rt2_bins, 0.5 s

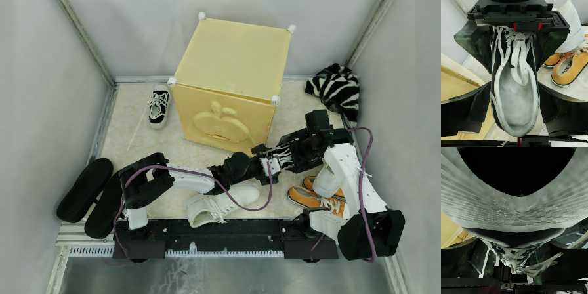R 227 -222 167, 32 18 -93, -87 -33 -36, 82. L 214 -183 159, 39 -91 -13, -87 -32 -37, 81. Camera -172 -5 945, 49 2 -87, 0 -100 -2

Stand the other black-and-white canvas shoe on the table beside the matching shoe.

0 125 127 131 129 129 128 0 129 126 140 120 124 129 137
